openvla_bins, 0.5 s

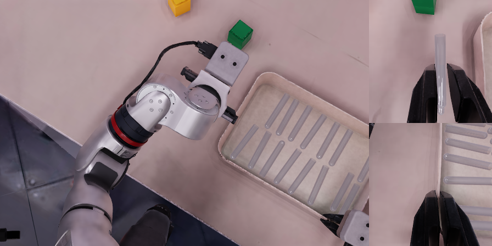R 233 158 868, -64 -24 73, 46 -88 10, 4. L 60 -66 903, 28 -32 91, 85 51 -8, 13. Camera 922, 0 -26 -97

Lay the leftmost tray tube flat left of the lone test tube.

128 128 128 128 128 128 0 108 132 138 117 139 127 0
